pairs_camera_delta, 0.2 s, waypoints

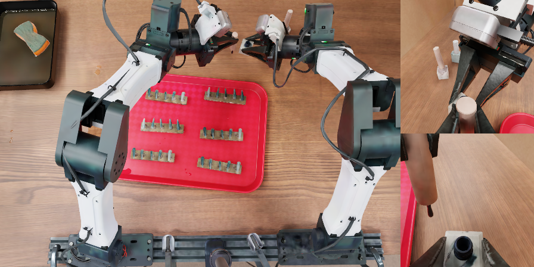R 126 -224 889, -85 -18 50, 31 -93 19, 27. L 73 -224 823, 90 -17 39, 29 92 -27, 13. Camera 891, 0 -29 -96

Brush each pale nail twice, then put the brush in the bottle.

R: position x=+9 y=-10 z=+27 rotation rx=-2.2 ry=+1.9 rz=+3.0 grip=-27 | L: position x=+11 y=-28 z=+3 rotation rx=+0.9 ry=-0.6 rz=-3.6 grip=-13
